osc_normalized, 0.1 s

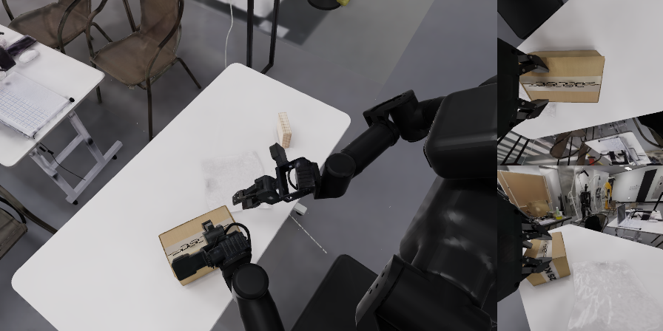R 443 104 170, 58 56 -60, -43 -42 -80, 39. L 448 231 144, 52 -21 -83, 76 -33 56, 59. Camera 146 447 1088, 33 -42 -85, -79 -62 0

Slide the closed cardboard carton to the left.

[-0.043, -0.063, 0.020, 0.000, 0.000, 0.000, 0.25, -0.024, -0.102, -0.016, 0.070, 0.146, -0.007, -0.60]
